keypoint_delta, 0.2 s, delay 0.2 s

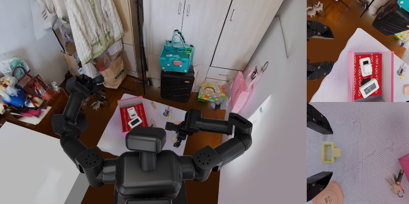R 168 1284 489, -20 98 4, 22 0 98, 63. L -352 1134 759, 41 90 10, 22 0 -97, 25. Camera 1304, 0 84 54, 100 -1 0

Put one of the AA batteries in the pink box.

R500490499500500496501501505 L500500500501500496499500504
